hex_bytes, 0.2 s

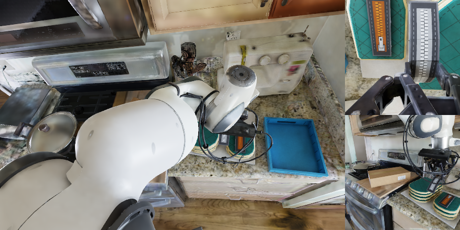R 119 671 385, 1 98 20, -98 -3 19, 41. Camera 847, -13 83 54, 99 15 0

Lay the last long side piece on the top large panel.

822A4483A80180481BBE6
